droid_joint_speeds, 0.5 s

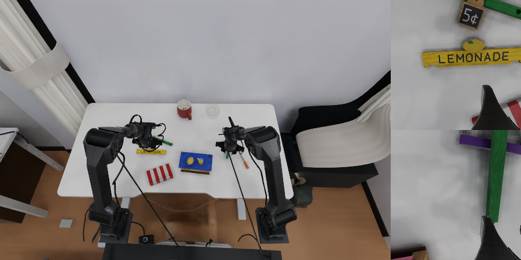R joints 20 133 -70 -10 28 44, 365 -185 52, 7 -5 -100, -25 -97 3, 30. L joints -12 120 -61 7 26 -17, 367 226 110, 16 -2 -99, -6 -100 1, 29. Camera -135 -16 1090, 52 1 -85, 1 -100 -1

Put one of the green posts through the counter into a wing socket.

[-0.01, 0.22, -0.09, -0.10, -0.14, 0.09, 0.70, 0.00, 0.00, 0.00, 0.00, 0.00, 0.00, 0.70]
